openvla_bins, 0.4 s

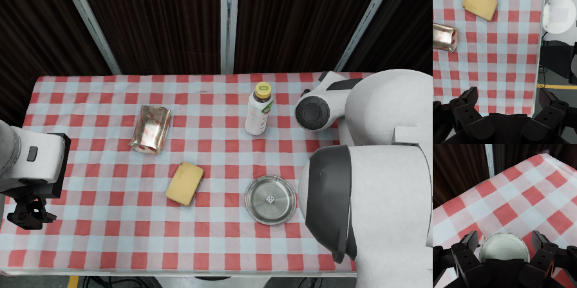R 326 -116 943, 41 -17 90, 80 55 -26, 75. L -295 89 590, 1 40 91, 0 91 -40, 85. Camera 886, -1 -39 -92

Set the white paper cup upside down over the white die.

128 128 128 128 128 128 225 128 128 128 128 128 128 255
